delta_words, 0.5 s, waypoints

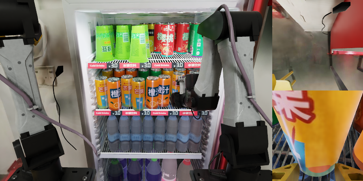R 196 346 738, -9 38 92, 100 -1 10, 36. L -383 62 592, -2 87 48, 100 3 0, 94. Camera 371, -1 38 93, 100 1 0

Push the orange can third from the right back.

R left 5 up 22 near 32 tipaway 3 ccw 2 close 1 L right 0
